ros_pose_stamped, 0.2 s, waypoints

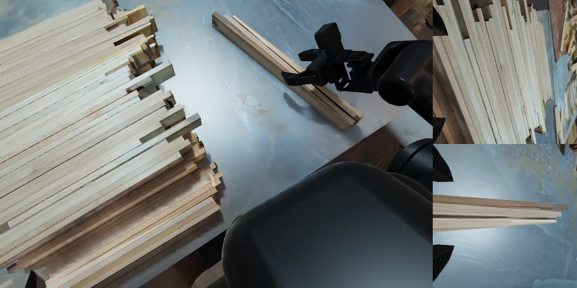R 386 -370 67, 67 18 -72, 26 -97 0, 77. L 263 425 271, 74 -35 -57, -41 -91 2, 94. Camera 161 44 787, 19 -12 -97, -54 -84 0
right_pose: {position: {x: 0.3862, y: -0.3699, z: 0.0674}, orientation: {x: -0.920, y: -0.120, z: -0.371, w: 0.048}}
right_gripper: {position: 0.0774}
left_pose: {position: {x: 0.2628, y: 0.4251, z: 0.2712}, orientation: {x: 0.868, y: -0.181, z: 0.451, w: 0.106}}
left_gripper: {position: 0.0944}

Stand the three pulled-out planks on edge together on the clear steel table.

right_pose: {position: {x: 0.3771, y: -0.3718, z: 0.1125}, orientation: {x: -0.919, y: -0.121, z: -0.373, w: 0.046}}
right_gripper: {position: 0.0801}
